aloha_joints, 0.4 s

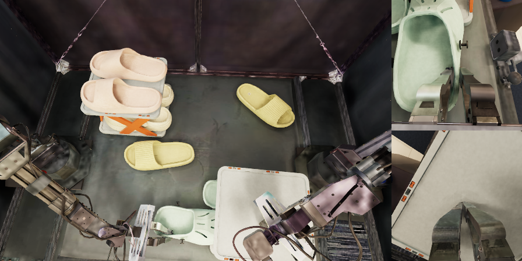R joints 36 -13 24 1 65 1, -199 -200 185, -13 18 -98, 81 58 -1, 0. L joints -41 13 33 78 26 76, -225 60 56, -5 -69 -72, -100 7 0, 6. Camera -218 -23 850, 40 2 -91, 4 -100 0
[-0.717, 0.231, 0.584, 1.360, 0.450, 1.334, 0.09, 0.634, -0.228, 0.417, 0.010, 1.138, 0.011, 0.00]

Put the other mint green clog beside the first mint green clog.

[-0.586, 0.442, 0.240, 1.097, 0.390, 1.710, 0.00, 0.631, -0.208, 0.417, 0.012, 1.145, 0.010, 0.00]
